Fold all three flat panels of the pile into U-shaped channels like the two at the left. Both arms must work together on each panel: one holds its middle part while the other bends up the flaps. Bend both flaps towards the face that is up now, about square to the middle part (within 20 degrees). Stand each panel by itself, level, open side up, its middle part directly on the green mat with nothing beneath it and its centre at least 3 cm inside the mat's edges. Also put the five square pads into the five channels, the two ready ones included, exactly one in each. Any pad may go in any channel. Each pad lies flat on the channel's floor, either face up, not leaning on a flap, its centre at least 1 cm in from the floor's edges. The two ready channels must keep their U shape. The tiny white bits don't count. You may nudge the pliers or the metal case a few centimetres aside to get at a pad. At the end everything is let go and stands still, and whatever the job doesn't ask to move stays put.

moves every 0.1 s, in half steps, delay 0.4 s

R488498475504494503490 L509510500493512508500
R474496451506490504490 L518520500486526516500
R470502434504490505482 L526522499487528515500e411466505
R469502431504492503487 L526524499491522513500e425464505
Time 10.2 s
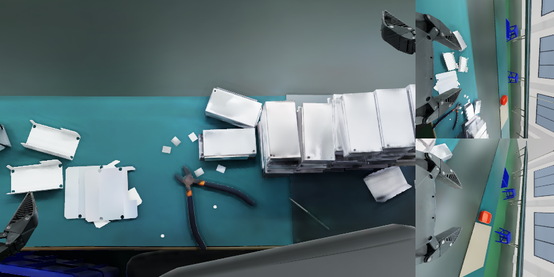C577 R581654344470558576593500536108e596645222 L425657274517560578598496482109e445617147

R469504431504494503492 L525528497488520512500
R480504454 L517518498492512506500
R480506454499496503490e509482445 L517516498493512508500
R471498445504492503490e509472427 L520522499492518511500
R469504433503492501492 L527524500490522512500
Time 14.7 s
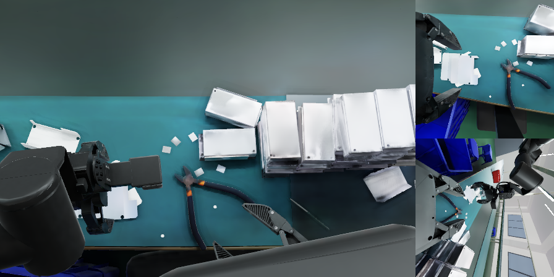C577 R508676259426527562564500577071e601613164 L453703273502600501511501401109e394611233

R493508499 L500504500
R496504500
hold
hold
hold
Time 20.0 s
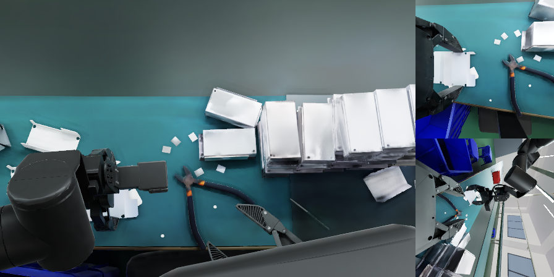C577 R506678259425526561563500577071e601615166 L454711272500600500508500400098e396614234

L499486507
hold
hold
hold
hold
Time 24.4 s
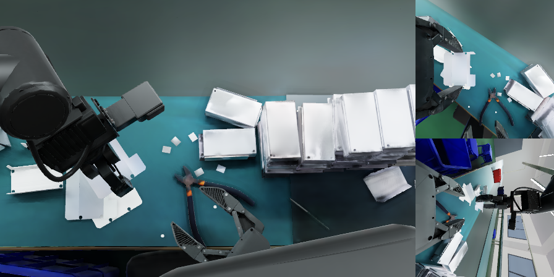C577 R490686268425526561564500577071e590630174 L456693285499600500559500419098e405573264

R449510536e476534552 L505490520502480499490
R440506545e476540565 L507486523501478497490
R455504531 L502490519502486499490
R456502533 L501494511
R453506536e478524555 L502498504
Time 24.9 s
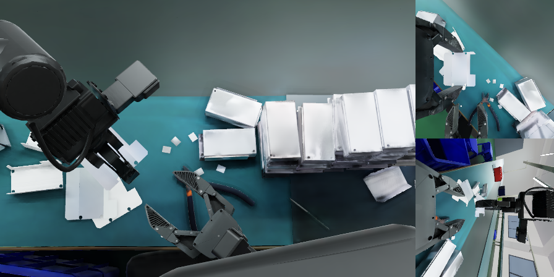C577 R478690276426526562564501577071e584639184 L457691288499600500572501431098e405573265

R452498539e482524564
R458498532
R475500517
R489496505e510506531
R500496500e525504532
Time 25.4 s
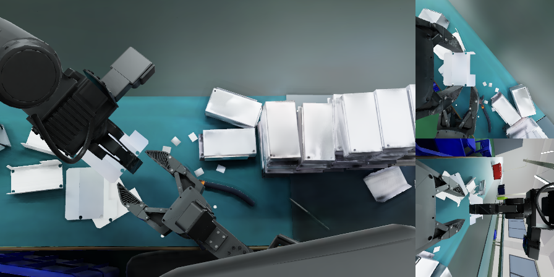C577 R465692286426526562564501577071e579646197 L457689291500600501577501437098e405572265

R500484500
R497476499
R499482498
R499482498501498502493e519500520
R499484498501498502493e521502525
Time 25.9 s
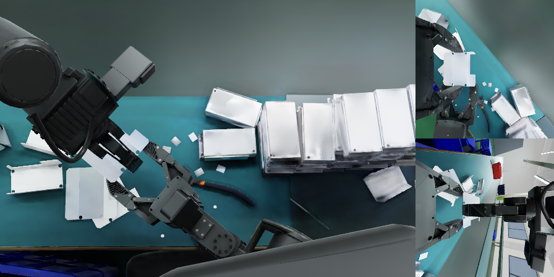C577 R461690289425526561564500577071e579648205 L457689291500600501577501437098e405572265

R499484498502498499495
R499484498
R497488499
R499490498500500500491e511500519
R501492497500500500491e515500522
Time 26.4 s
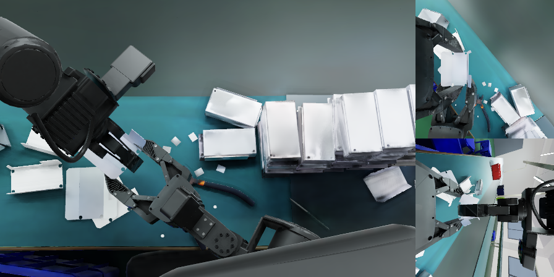C577 R461687289425526561563500578066e582648208 L458689292500600501577501437098e405572265

R499492498502498499493
R499494498500500500485
R500498500500500500487
R500500500500500500490
Re505500511
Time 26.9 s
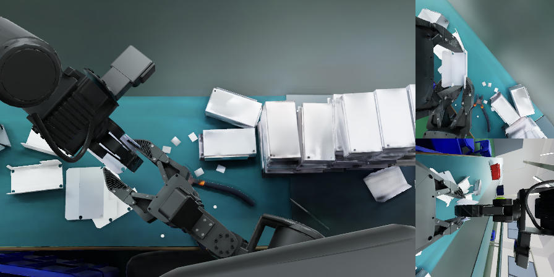C577 R461684289425526561563500577058e584648211 L458689292500600501577501437098e405572265

Re505500511
hold
R499500498500500500506
hold
R505500493500500500520
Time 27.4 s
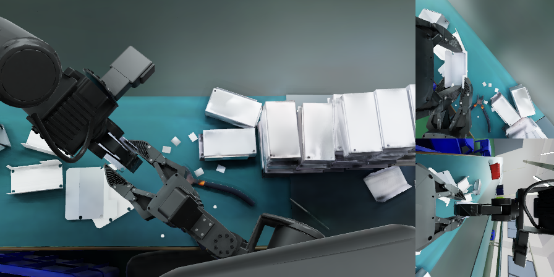C577 R461684289425526562564500577048e584648211 L457689291500600501577501437098e405572265

R512500488500500500520
R533500473500500500517
R553504459500500500508
R561508452
R539506470
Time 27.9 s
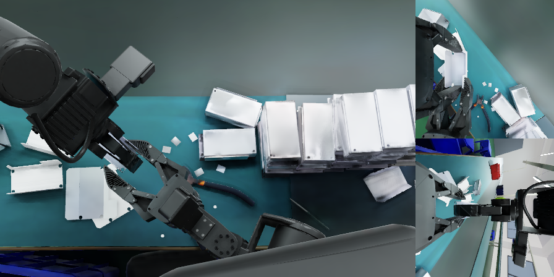C577 R462683288425525561563500577057e586648211 L457689291500600501577501437098e405572265

R538500473 L478504519500488500490
R549490467 L457508539500476500490
R556496459 L447510546500472500490
R556494464 L447518541498474501490
R556494464 L447526541498474501490
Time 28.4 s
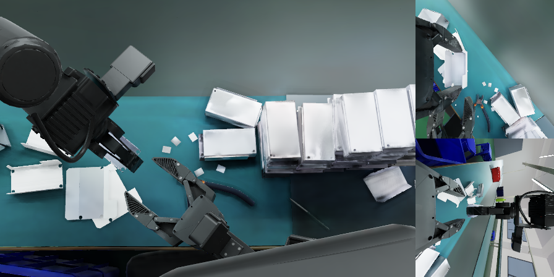C577 R472683279424525561563500578069e596643206 L457689292500600501578501438098e405572264

R556494464 L445530542498472501490
R536498478 L465520524498484501490
R538500482 L467522523500484500490
R549494478 L460530533500478500490
R553498472 L450534535498476501490
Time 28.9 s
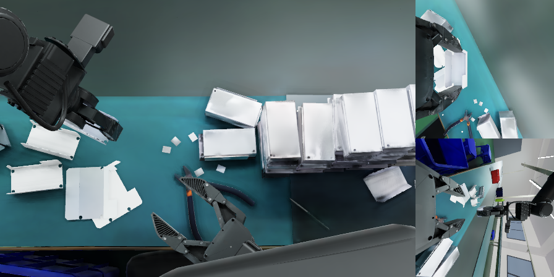C577 R484680270424525561563500578069e608636202 L445693304500600501590500457098e404574264

R540498481 L465526524498484501490
R536500487 L482532509499492503490
R535500490 L496538500
R533502491 L498538492
R526500494 L496530495
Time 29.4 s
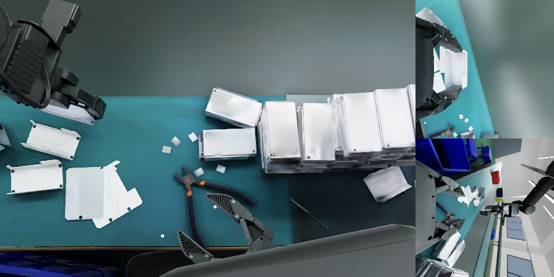C577 R494679263424525561563500578069e617629201 L436699312500600501596500474098e405578265

R523500498 L496524495
R519500498 L496520495
R517502498 L496516495
R515502499 L496514497
R513502500 L496514497
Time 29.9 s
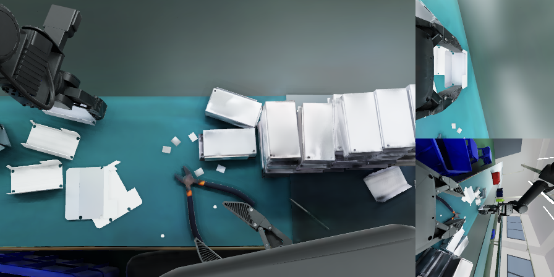C577 R501679260424525560562500578069e622624201 L435706313500600501597500476098e408582267

R513502500 L496514497
R513502500 L496512497
R512502501 L496510497
R508502503 L496506497500500500514
R506502504 L498504496500500500510
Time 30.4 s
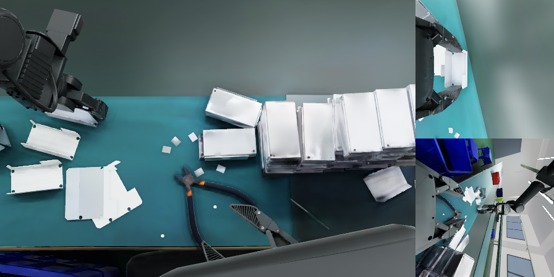C577 R504678259424525560562500578069e624622201 L435710313500600501597500476098e409584268

R506502504 L498502496500500500507
R506502504 L496502495
R504502503 L496502495
L496502495
L496502497
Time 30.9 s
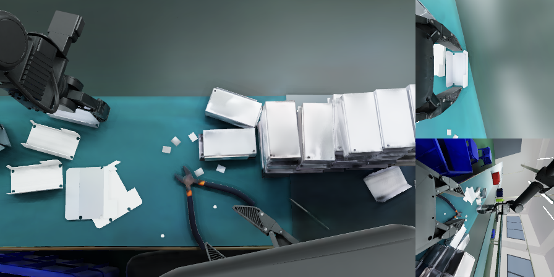C577 R505678259424525561563500578069e625621201 L435711314500600501597500476105e409585268

hold
hold
hold
L500488500
L500476500498500501500
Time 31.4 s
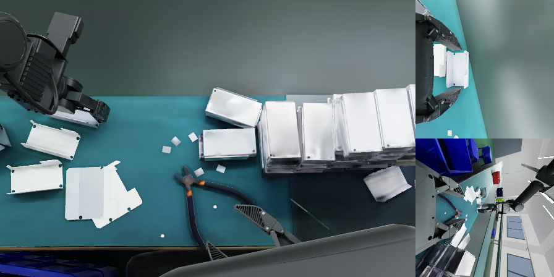C577 R505679259425525561563500578069e625621201 L434711313500600501597500476107e409585267

L501456502
L502442504
L506456486502518499500
L512476470501534497500
L516490455497538499500
L512492456500538500500
L514494455500538500500
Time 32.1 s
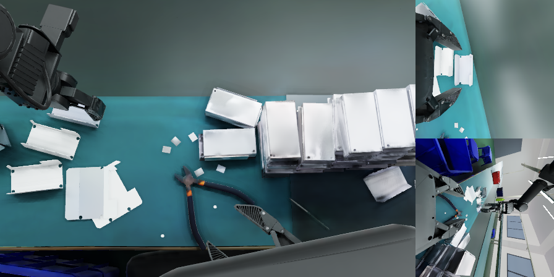C577 R505679259425525561563500578069e625621201 L434703312499600500596501474107e407580266

L511496455498538501500
L513498454497540499500
L511500455499538498500
L510502453500538500500
L510504453500538500500
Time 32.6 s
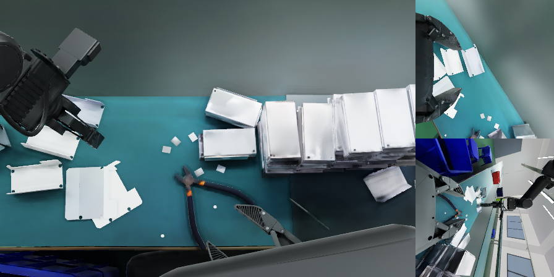C577 R505679259425525561563500578069e625621201 L437701302500600501582501442107e403576263

L513504454498538501500
L511504455498538501500
L512506456500538500500
L513508454499538498500
L512506456499536498500
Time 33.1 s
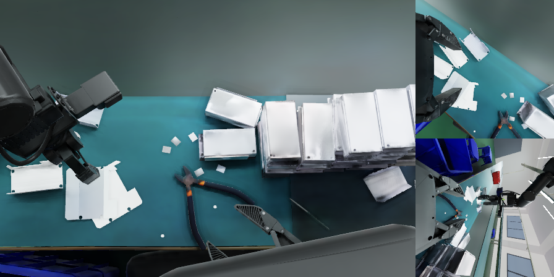C577 R505679259425525561563500578069e625621201 L439702290500600500556500417107e400574260

L508506463500528500500
L508504470498522501500
L506502484498514501500
L504500489500512500500
L504502489500512500500
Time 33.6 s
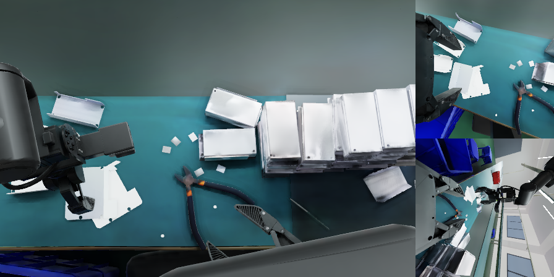C577 R505679259425525561563500578069e625621201 L442704280500600501525501403107e400573259

L504502485500512500500
L504502489500510500500
L504502489500510500500
L505500491500510500500
L504500489500508500500
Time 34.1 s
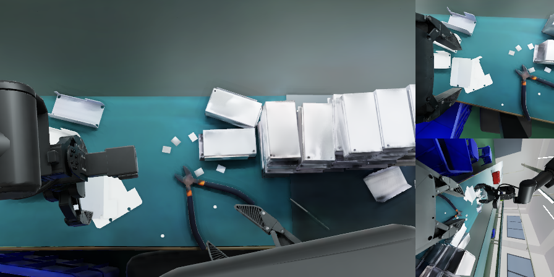C577 R505679259425525561563500578069e625621201 L443705275500600500513500401107e401572260

L504500494500508500500
hold
hold
hold
hold
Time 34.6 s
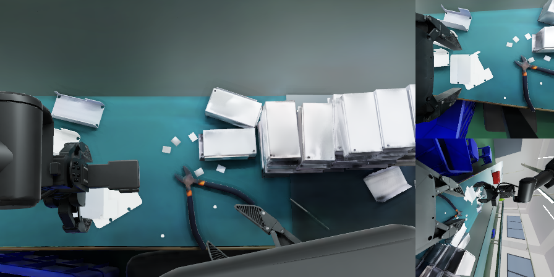C577 R505679259425525561563500578069e625621201 L443705272500600500504500400107e401572261

L501504502
L501508502
L500512500
L500512500
L503510501502498499500
L504510503
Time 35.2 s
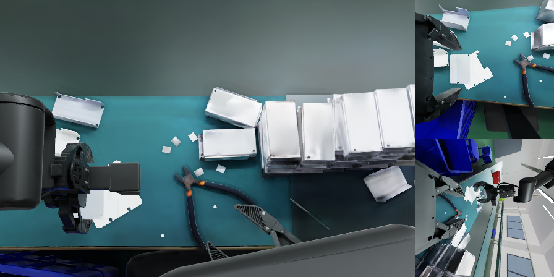C577 R505679259425525561563500578069e625621201 L444706272500600500503500400107e402572261

L504510503
L502512504
L502512504
L501510502
L504510503
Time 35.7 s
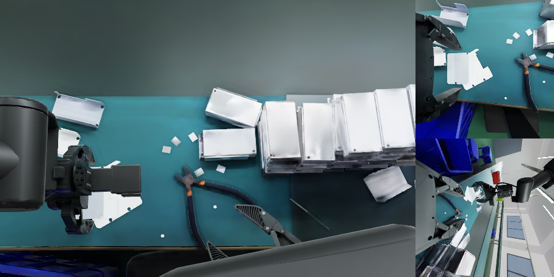C577 R505679259425525561563500578069e625621201 L444708272500600500504500400107e402574262

L504510505
L504508503500498500500
L502508504
L501508502
L501506502
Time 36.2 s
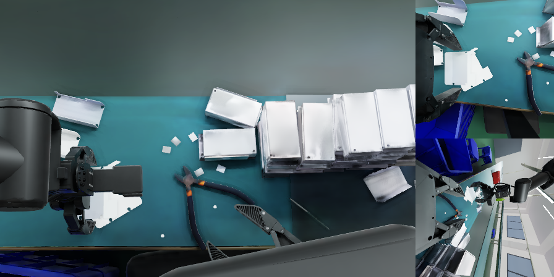C577 R505679259425525561563500578069e625621201 L444711272500600500504500400107e403576263

L502504504
L502504504
L502504504
L502502504
L502502504
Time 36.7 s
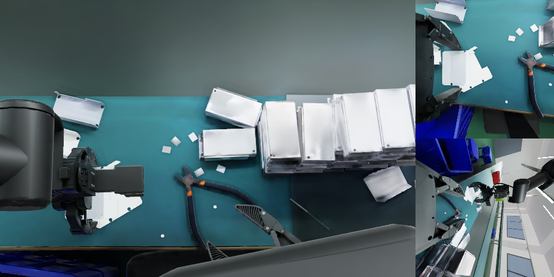C577 R505679259425525561563500578069e625621201 L444713272500600500505500400107e403578263

L502502504
L502502504
L500500500
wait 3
L500496500500500500495
L500492500500500500495
L497490499498500501490
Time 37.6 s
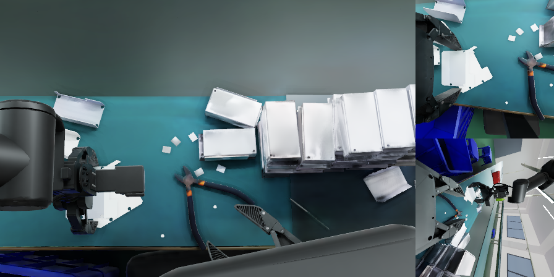C577 R505679259425525561563500578069e625621201 L444714272500600500505500400108e403578263

L496490497498500501492
L496494497498500501486
L496498495498498501489
L496500495501498502490
L496500497501500502491
L498500496498500501491
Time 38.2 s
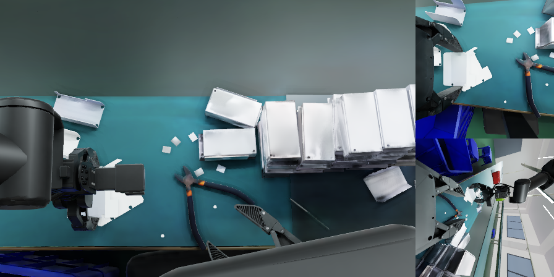C577 R505679259425525561563500578069e625621201 L445712273500600500504500400099e403577263

L498500496
hold
hold
hold
hold
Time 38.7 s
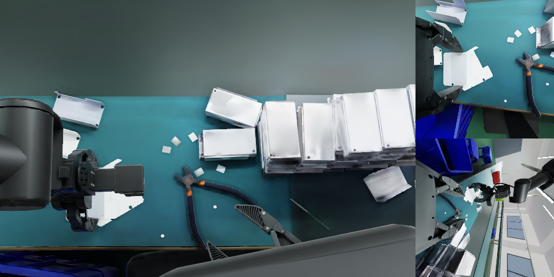C577 R505679259425525561563500578069e625621201 L444712272500600500505500400098e403576263

L500488500
L500476500
L500452500
L498434501
L499452503
L506474517502484499490
L513482523499468498490
L523482538502462499490
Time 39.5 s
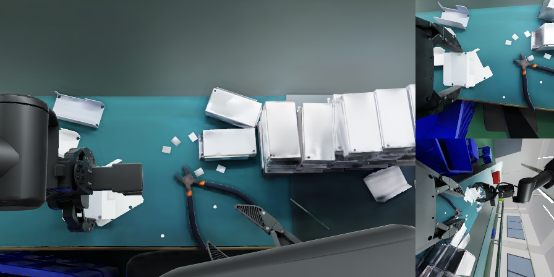C577 R505679259425525561563500578069e625621201 L445705272500600500505500400098e402573262

L523482538502462499490
R477514511 L525482537502464499490
R453528523 L523482538500464500490
R442528532 L518486533500470500490
R440526536 L514488529503476501490
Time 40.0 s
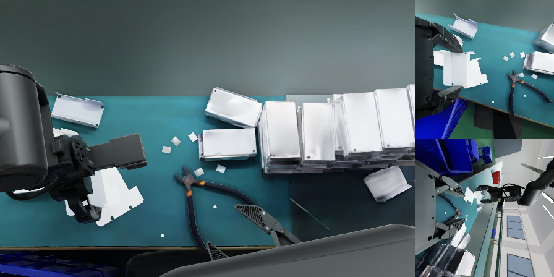C577 R505679259425525561563500578069e624622201 L448698276500600499527499404098e401570260

R440524536 L512490521500478500490
R457516525 L510492515500484500490
R457512525 L510492520502484499490
R447516532 L514492520502480499490
R437514540 L514490524502476499490
